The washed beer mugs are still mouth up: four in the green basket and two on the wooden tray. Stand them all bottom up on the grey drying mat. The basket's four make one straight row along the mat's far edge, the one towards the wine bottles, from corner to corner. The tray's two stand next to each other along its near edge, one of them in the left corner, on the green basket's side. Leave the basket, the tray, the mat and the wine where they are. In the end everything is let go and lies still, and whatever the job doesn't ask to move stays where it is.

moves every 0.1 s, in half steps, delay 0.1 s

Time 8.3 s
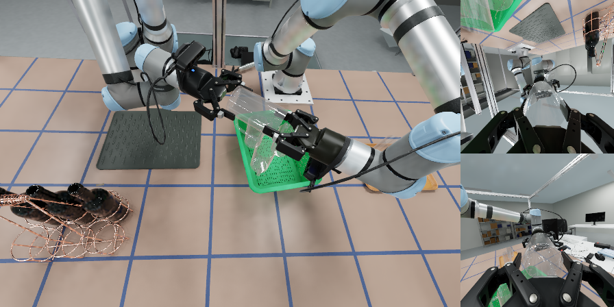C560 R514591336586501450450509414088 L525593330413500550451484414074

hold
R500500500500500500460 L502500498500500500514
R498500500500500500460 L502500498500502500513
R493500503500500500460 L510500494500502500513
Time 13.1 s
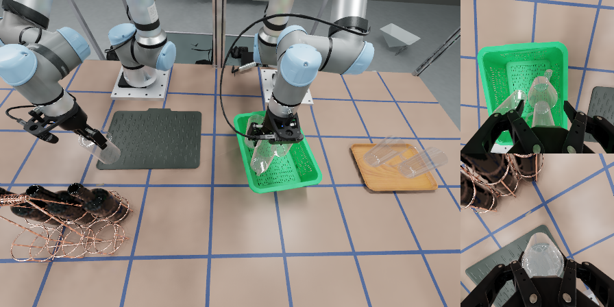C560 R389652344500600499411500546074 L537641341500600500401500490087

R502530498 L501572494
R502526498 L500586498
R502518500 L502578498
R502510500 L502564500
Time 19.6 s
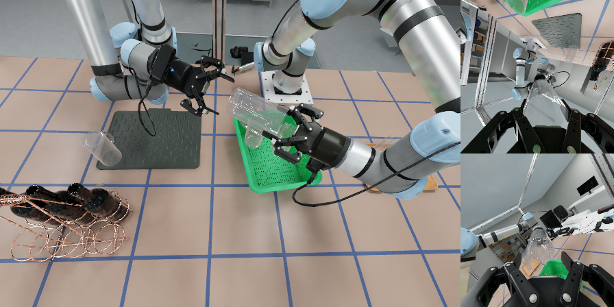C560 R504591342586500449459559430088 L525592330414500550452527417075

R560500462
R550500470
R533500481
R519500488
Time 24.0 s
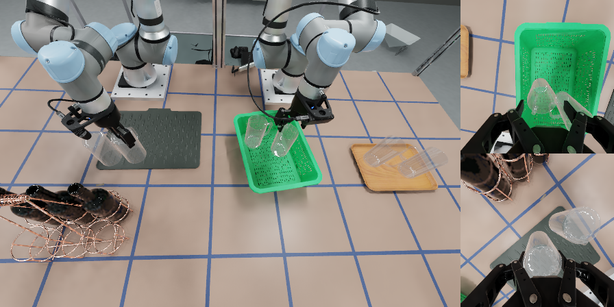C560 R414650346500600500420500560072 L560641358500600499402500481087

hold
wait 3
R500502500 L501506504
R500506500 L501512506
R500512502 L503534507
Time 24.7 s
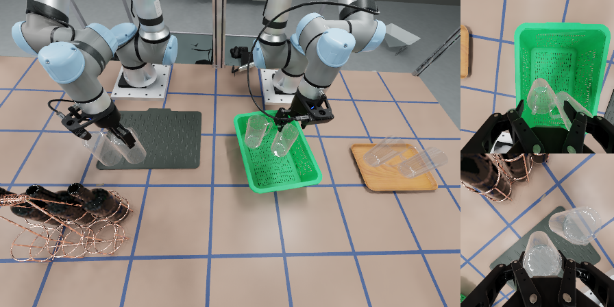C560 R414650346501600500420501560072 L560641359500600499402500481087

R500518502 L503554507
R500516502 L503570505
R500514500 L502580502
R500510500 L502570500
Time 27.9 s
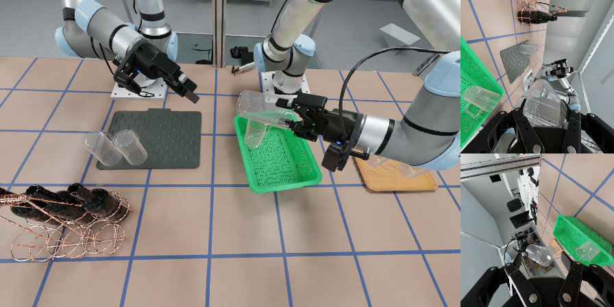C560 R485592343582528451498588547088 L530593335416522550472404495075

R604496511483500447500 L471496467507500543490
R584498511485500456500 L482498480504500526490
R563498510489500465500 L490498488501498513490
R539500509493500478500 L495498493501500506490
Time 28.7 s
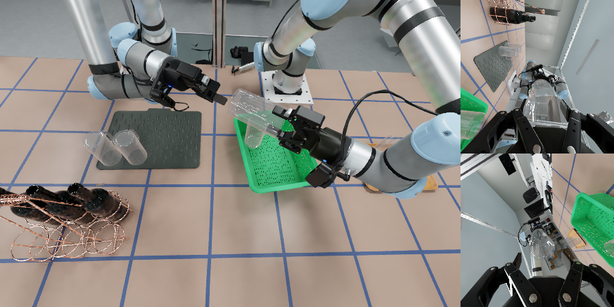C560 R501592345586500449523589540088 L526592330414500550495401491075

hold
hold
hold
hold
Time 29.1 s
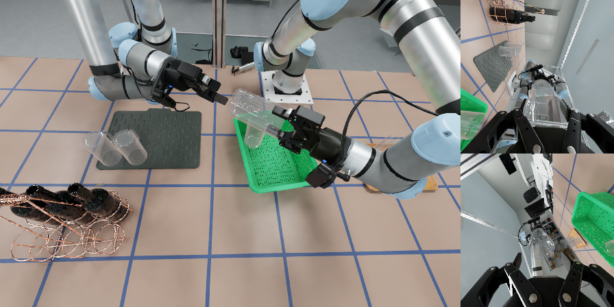C560 R501591345586500449523589539088 L525592330414500551495401491075

R505504497
R512508492
R533508481
R552508469
R566506460
R576504455
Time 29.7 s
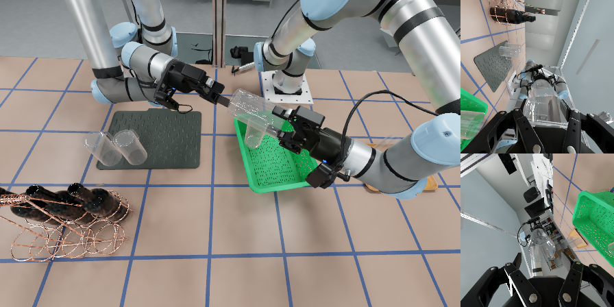C560 R504592343586500449523589539088 L525592330414500551495401491075

R566504462
R552502471
R535502481
R521502488
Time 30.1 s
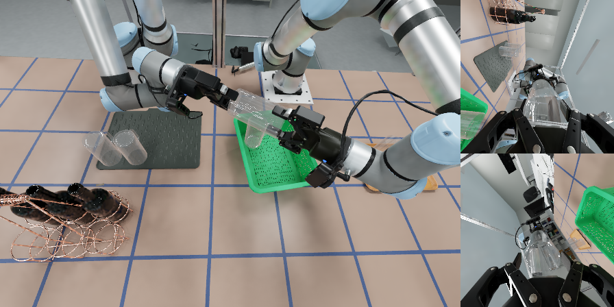C560 R512592338586500449523589539088 L525592330414500551495401491075

R510502494500498500460
R502502498500498500460
R500502500500500500460
hold
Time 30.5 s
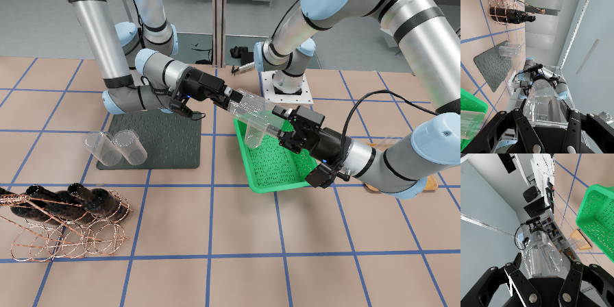C560 R514593337586500450523589539082 L525592330414500551495401491075

R498500500500500500460 L502500500500500500514
R498500500500500500460 L502500498500498500512
R493500505500500500460 L510500494500498500512
R486500507500500500460 L516500491500498500512
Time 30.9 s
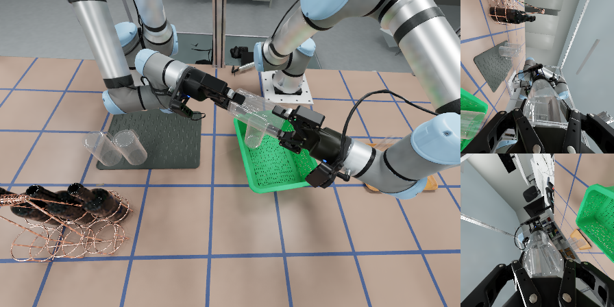C560 R514593337586499450523589539072 L526592330414500551495401491076

R472502514 L531500482500500500510
R462500522 L540502476
R446500529501500504490 L548504480495500495500
R433500532504500511490 L551504485490500490500
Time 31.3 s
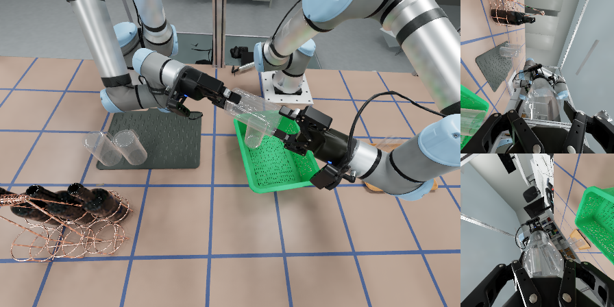C560 R511593338586500450523589539072 L529591329414500550495401491087

R422500528507500524490 L539510511475500476500
R415502522512498538490 L525514534461502463500
R410504517516498549490 L513532562446504447500
R409508514518496555490 L504552583436506437500
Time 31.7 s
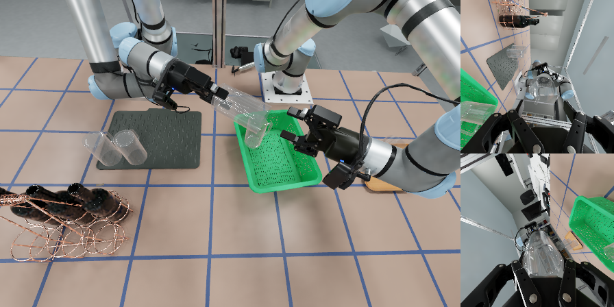C560 R502593341586509449515590542072 L533593329414512550486401500087

R405520513519496560490 L499580594428510427500
R400530515522494564490 L496602600425512424500
R394552517523492569490 L495618603424514419500
R383570517526490576490 L497628604424516417500
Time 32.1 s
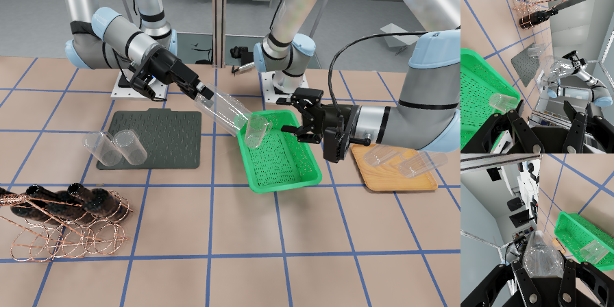C560 R491595342581533452494587549072 L533601341425549545460413528087

R369596518530488585490 L497634604425520415500
R356620521535484592490 L499636604427522416500
R347636523540482597490 L500634602429524414500
R342646526542480598490 L500634600433526415500
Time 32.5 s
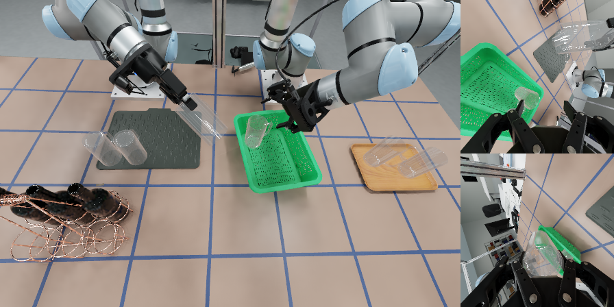C560 R477605342567563460465574558072 L533617354452583530438444555087

R340648526544478598490 L500624592440524421500
R341648524544476596490 L500616582446522429500
R348648521545476592490 L500594564459516444500
R354646519544478586490 L500578545470512458500
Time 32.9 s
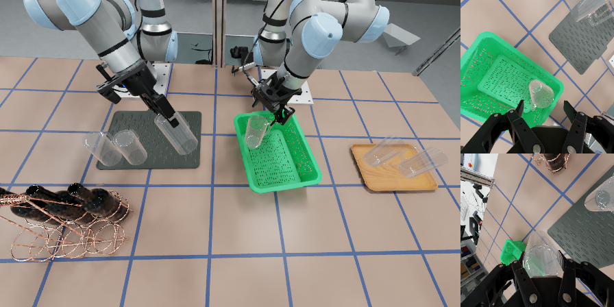C560 R458624345538590478436542564072 L533633366485598510433483572087

R380636514537482572490 L500554529481508473500
R401628511530484558490 L500536516489504485500
R433604507522488540490 L500520508494502492500
R458586505513492525490 L499510504
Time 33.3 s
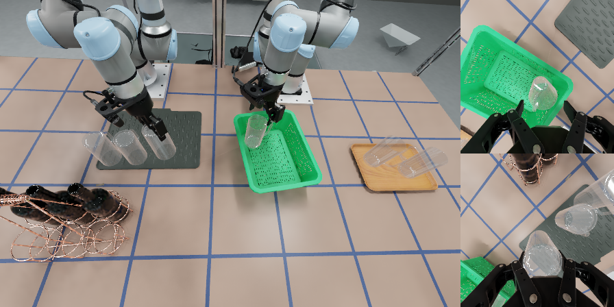C560 R443641346508600495423509563072 L533640370499600501434499575087

R477560503507496514490 L498506502
R489540502505498507490 L498502500
R495524503
R498514502
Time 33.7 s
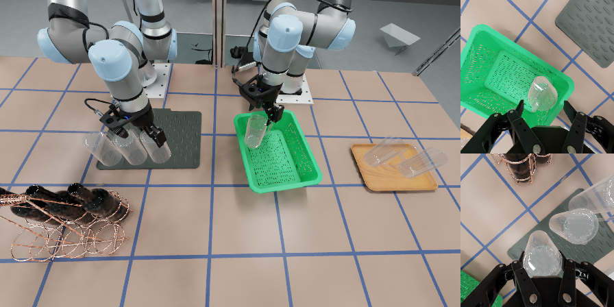C560 R439649347500600500421501561072 L533641371500600500434500576087

R500508502
R500504502
hold
hold
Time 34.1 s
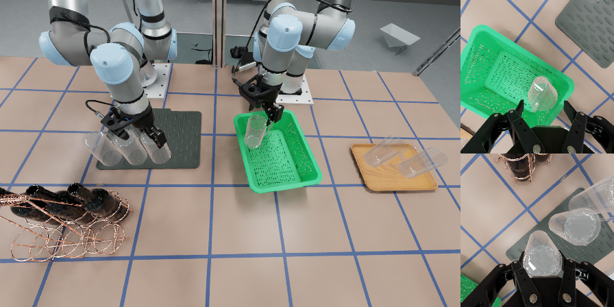C560 R438650347500600500421500561072 L533641370500600499435501576087

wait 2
R502504500 L497500497
R502506502 L495500495
R502512502 L494522492
R502516502 L493544494
R502516502 L495568495
R502514502 L496586499
R502510500 L498580500
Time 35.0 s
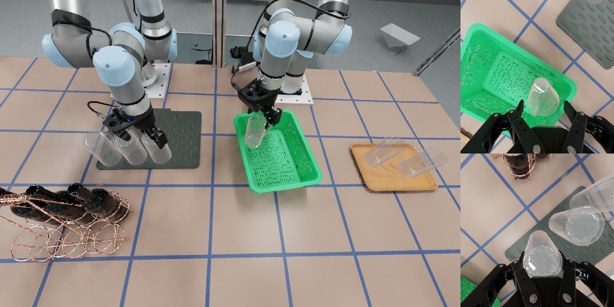C560 R439652347500600500421500561072 L532646369500600499434500576087

R500506500 L498568502
L500546502
L500528502
R500498500498500498517 L500512502500500500460
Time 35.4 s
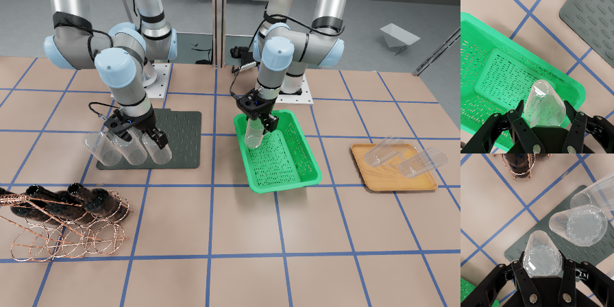C560 R439653348500600500421500561072 L532654369500600499434500576087

R500496498498500498517 L500500502500500500460
R500486498498500498517 L500486502500500500460
R500476498500500500517 L500476502
R502438498498500498516 L500432502500500500460
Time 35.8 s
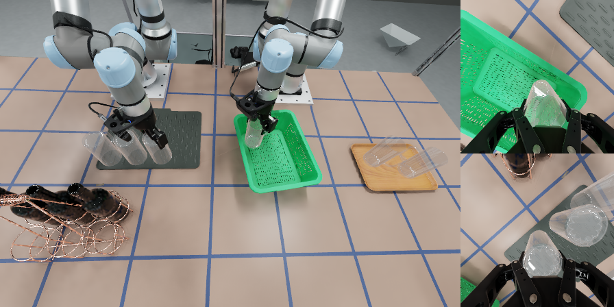C560 R439653348500600500421500561080 L532654369500600500434500576075

R504400499 L500392500500500500460
R521358499492500488500 L498348500502500502460
R535328498488500479500 L498318498
R562308496478500462500 L496298489507498514490
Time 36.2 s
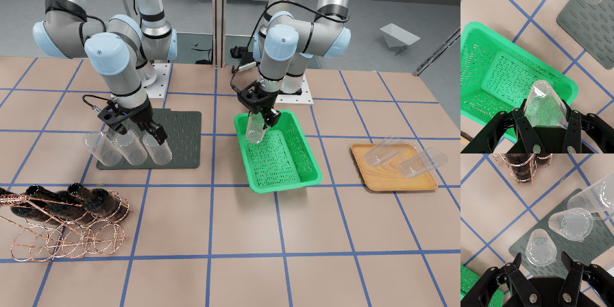C560 R440643347502600499421502561088 L532643369500600500434500576075

R585296497469500448500 L497288479513498523490
R608290495462502434500 L492282461525494543490
R622286495455502424500 L491280447534492557490
R632302495453502418500 L489306432543490571490
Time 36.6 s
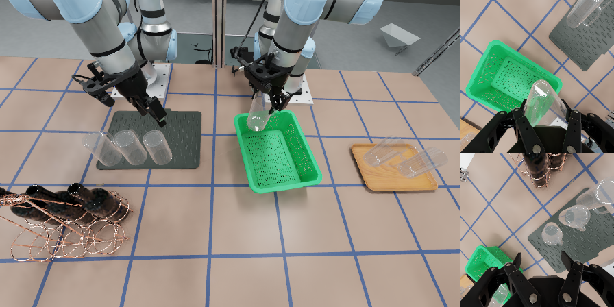C560 R449620347522597488424524560088 L531619367491599506434489575075

R639320494449502415500 L487330421549490581490
R638366496450500413500 L487378413553490586490
R636404498451500415500 L486418409556488588490
R625440499454500420500 L487450405558488589490
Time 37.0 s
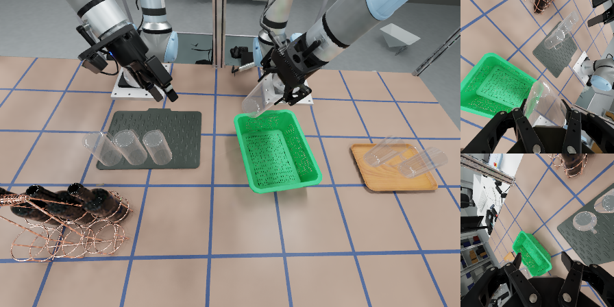C560 R465599345553579469440560552088 L529598358460588525441455567075

R618464502457500425500 L487470403558488589490
R606478503462498432500 L487480401560490587490
R599486506465498437500 L490486399560490587490
R592490508468498442500 L489488401561492585490
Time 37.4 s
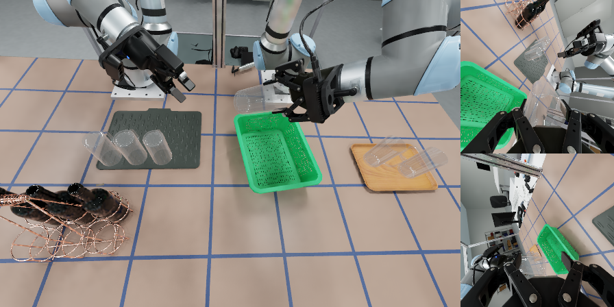C560 R480593344574552456464585539088 L527594347431559542462422549075

R588492510470498444500 L491490402559492583490
R584494509471498446500 L493492414553494573490
R582494508471498446500 L494494425545496563490
R576496507472498451500 L496496444533496544490
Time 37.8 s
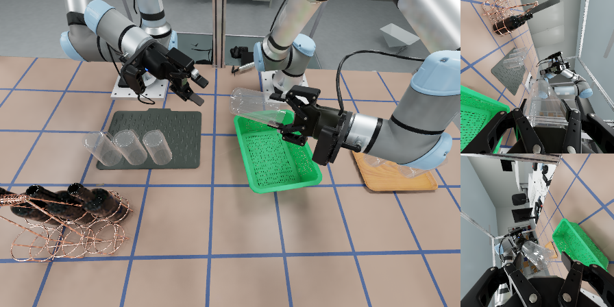C560 R490592344583527451484595527088 L526592336416521550491404526075

R572498508476498454500 L499496461524498532490
R556498506479498465500 L499498475514498518490
R540500505485500474500 L501500488508498510490
R524500503491500484500 L499500494503500505490
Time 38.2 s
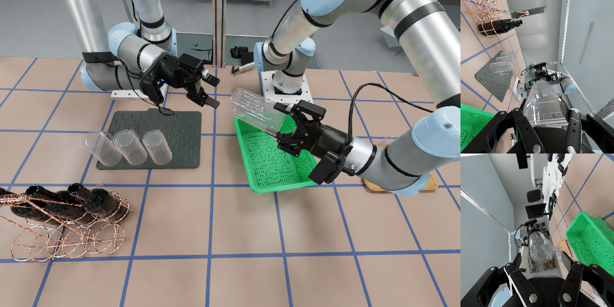C560 R498592344586506450502599517088 L526592331414502550506401515075

R514500503496500491500
R508498502
R504498499
hold
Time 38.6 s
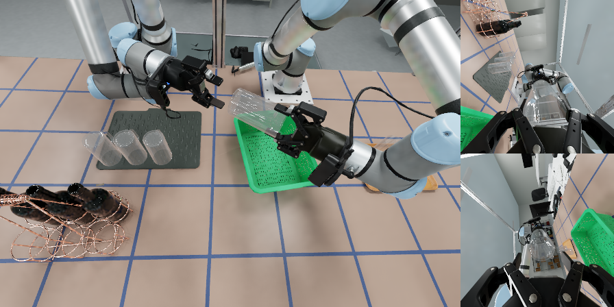C560 R501592345586501450507599514088 L526592330413500550508401514075

hold
hold
hold
hold
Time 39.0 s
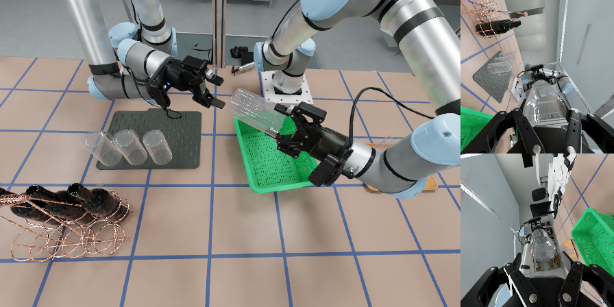C560 R501591344586500450508599514088 L525592330414500550508401514075

hold
R506504499
R513506497498500498500
R534508485
R553508473
R568506464
R575502457
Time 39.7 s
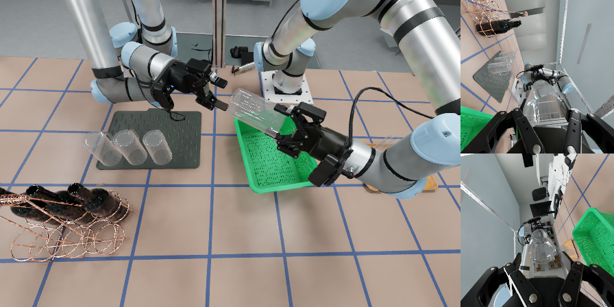C560 R504592343586499450509599513088 L525592330414500550508401514075

R566502463
R552500471
R535500481
R521500488
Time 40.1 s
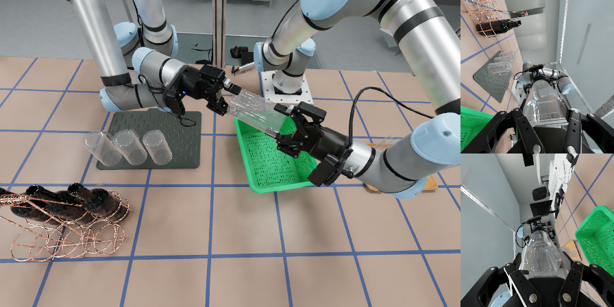C560 R512592338586499450509599513088 L525592330414500550508401514075

R509502496500500500460
R502502498500500500460
R500502500500500500460
hold
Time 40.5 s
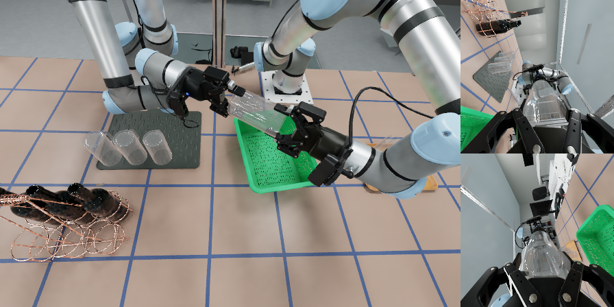C560 R514592337586499450509599513082 L525592330414500550508401514075

R500500502500500500460 L502500498500500500514
R500500502500500500460 L502502498500500500512
R493500505500500500460 L510502494500500500512
R488500508500500500460 L517500489500500500512
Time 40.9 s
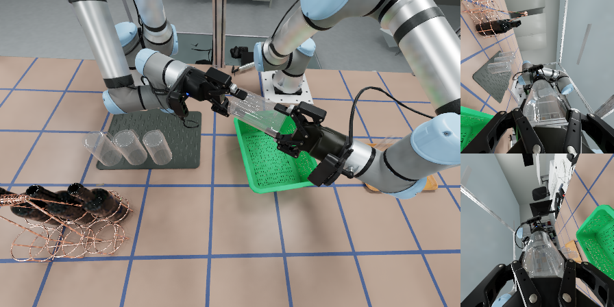C560 R514593337586499450509599513073 L525592330414500550508401514076

R474500515 L531500482500500500510
R462498522 L542500477
R451498528501500504490 L561502475501500494500
R442500532504500509490 L578502474500500490500
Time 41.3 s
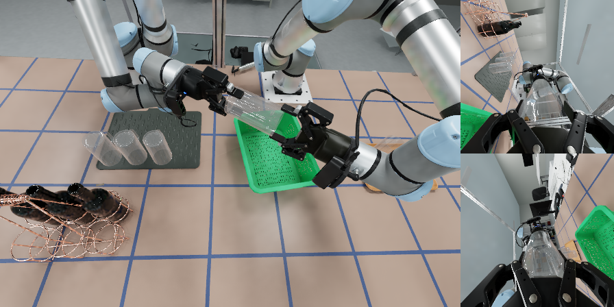C560 R511593339586499450509599514072 L529592329414500550508401514087

R437500527510500521490 L601504488502498474500
R436504522517500533490 L621506499501498461500
R434506518523500542490 L655506514501494441500
R435510516529500552490 L683504527500492426500
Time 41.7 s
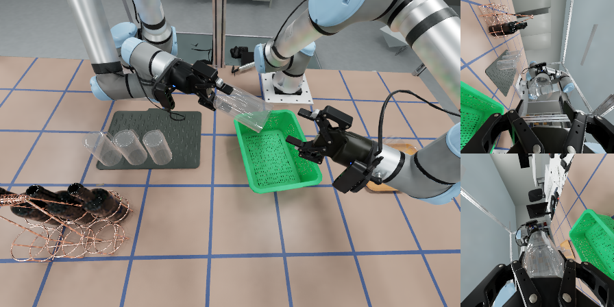C560 R504593342586508450501598517072 L540592327414508550499401514087

R433522516532498558490 L709510535501486412500
R431532515535498563490 L729514541501482404500
R425558516540498568490 L741532542500476400500
R420580519543498575490 L747548543498472399500
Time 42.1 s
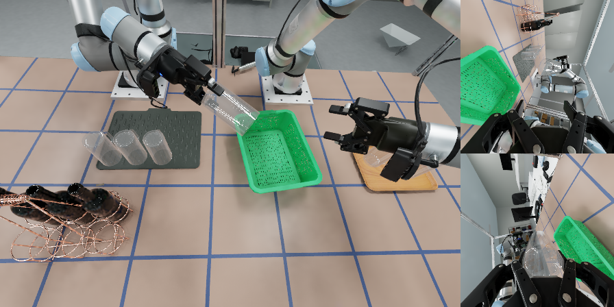C560 R496595342581533452479593530072 L563593330419536547466407513087

R412606519545498582490 L750574544494466398500
R407626522548496587490 L753596542492462400500
R404638524550496589490 L753614542489458401500
R400644525552496589490 L755626543485454404500
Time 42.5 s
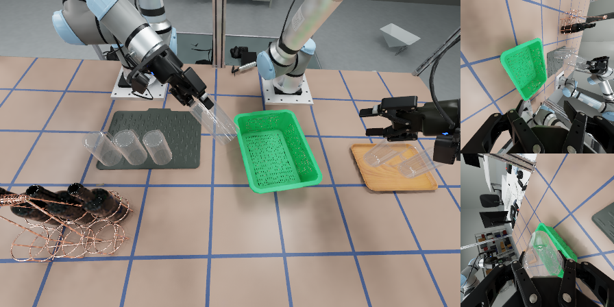C560 R487607343565566461452575546072 L593601336436568537429430508087

R401644523552496589490 L754632545482452406500
R399646520552496589490 L754634545477450409500
R405644520549496585490 L747634543474448414500
R410642517546496580490 L738634543473448418500
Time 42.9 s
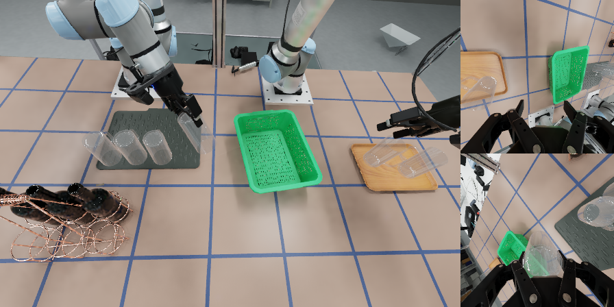C560 R475625346536591479429541558072 L624618340463590521407462496087

R427632514537496566490 L707626538473454430500
R441624509531498554490 L679618534474460441500
R460602505521498535490 L631598527481470457500
R475584503513500523490 L594582521486478470500
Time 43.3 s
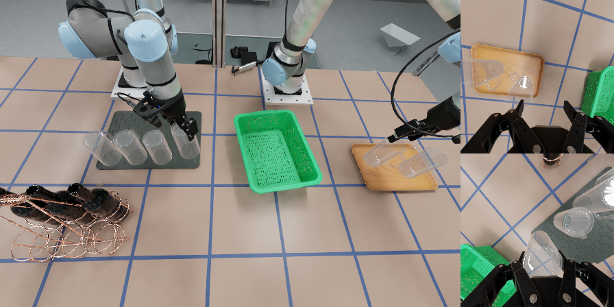C560 R466641348508600496421509561072 L650633345489599505402490480087

R485558501508500512490 L557556513492486482500
R494538501503500507490 L531540507494492488500
R498524502 L515524505497496493500
R500514502 L507514504
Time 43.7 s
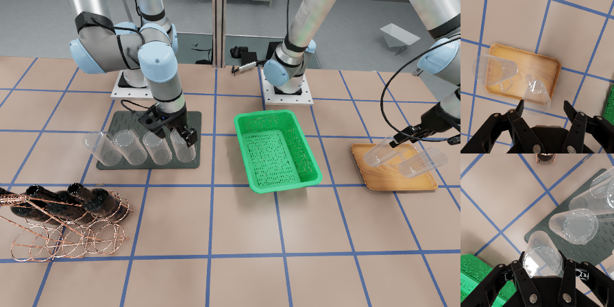C560 R463649348501600500421501561072 L658641346499600500404499473087

R500508502 L503508503
R500504502 L502506502
L502504500
hold
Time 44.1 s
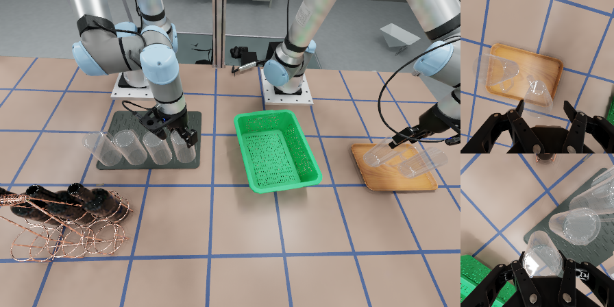C560 R463650348500600500421500561072 L659642347500600500404500473087

hold
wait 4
R500502500 L504498509
R500506500 L510498519
R500512500500500498490 L514498522
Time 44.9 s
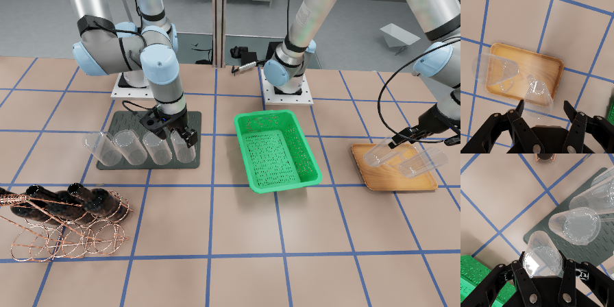C560 R463650348500600500421500561072 L659643347500600500404500473087

R500518500 L511498523
R500518500 L508514518
R500516500 L506532512
R500510500 L503556507
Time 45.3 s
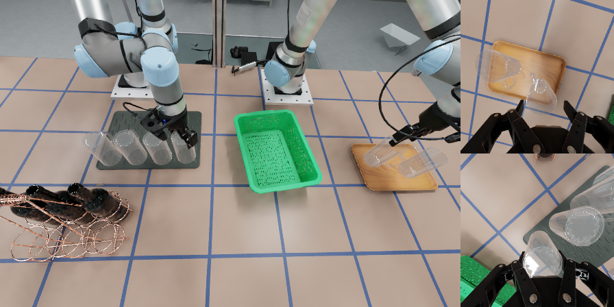C560 R463652348500600500421500561072 L661643349500600500404500473087

R500506500 L502576502
L500574502
L498566500
L498546502
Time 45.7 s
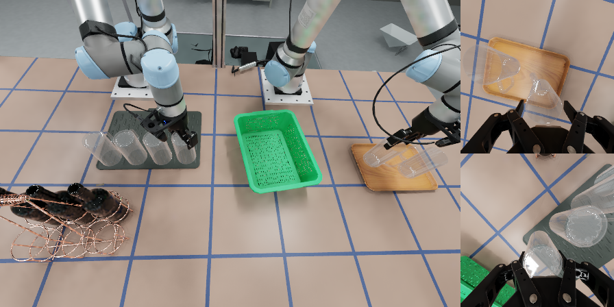C560 R463653348501600500421501561072 L661650350500600500404500473087

L498528500
R500498500500500498516 L498512500500500502460
R500496500500500498516 L498500500500500502460
R500488500500500498516 L498486500500500502460
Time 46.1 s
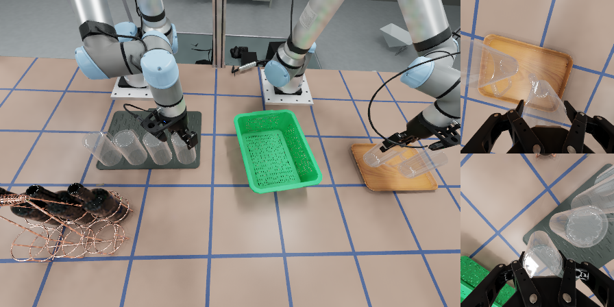C560 R463653348501600500421501561072 L661654350500600500404500473087

R500478500500500500516 L500474502
R502438500498500498515 L500426500500500500460
R507400497 L500382500500500500460
R528358496495498487500 L500338500500500500460
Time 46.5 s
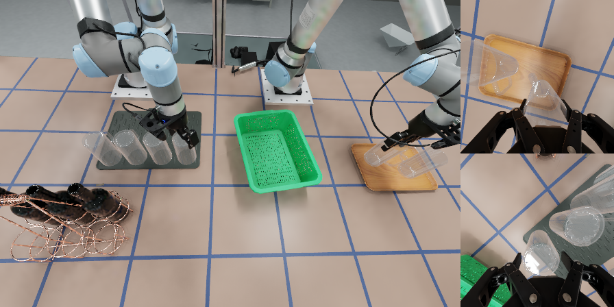C560 R463651348502600500421501561088 L661651350499600500404499473076

R546326496491496477500 L498306500
R581306494483490459500 L482286498503504507490
R610294492476488443500 L464276496505506515490
R642290489469484429500 L421276486511514535490
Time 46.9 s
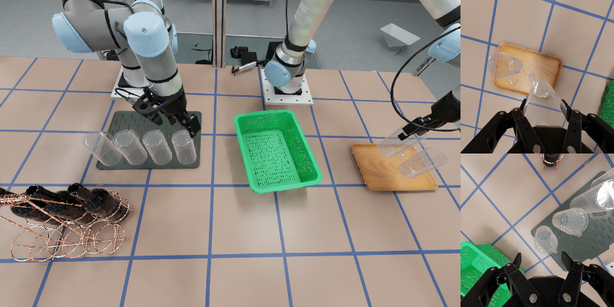C560 R468632347511599497420510559088 L661630350498600501404499473076

R660286489465482420500 L382278480515520553490
R675302486460482413500 L340314472519526572490
R681318487457482410500 L311350466521530587490
R679362487454484412500 L291398461521532599490
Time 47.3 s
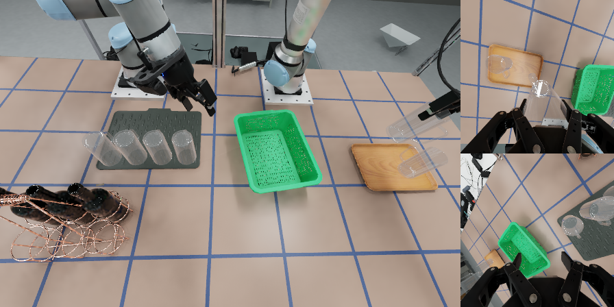C560 R487608346542590485425543551088 L649604348479598507404481479076

R676404490454484412500 L282434459519532605490
R670438493455486416500 L278460458518530611490
R663464496456486421500 L276474456516528612490
R656478500455488424500 L277480454511524613490
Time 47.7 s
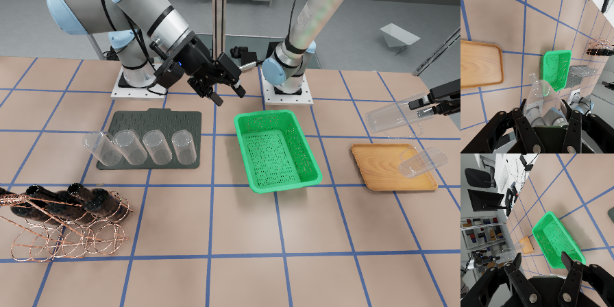C560 R509595343572564473445576535088 L623595343442579520418443488076

R649486501457490427500 L277484452509522615490
R645492502459492429500 L283484453508516612490
R645494504459494429500 L287486452506514612490
R630496505462494434500 L313488458504508599490
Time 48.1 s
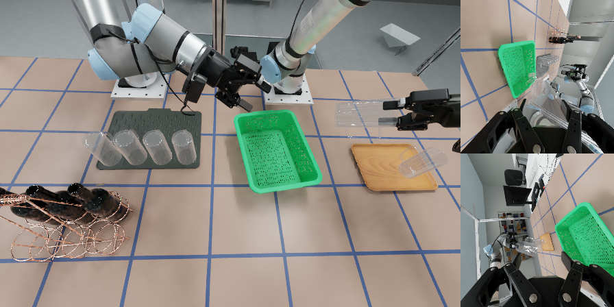C560 R527592341588535467470594518088 L596593338415543531453412492076

R618496504464496441500 L336490463503506587490
R589498506473496455500 L381494473502502564490
R562500506483498467500 L416496481503500544490
R538500504490498481500 L449498489502500527490
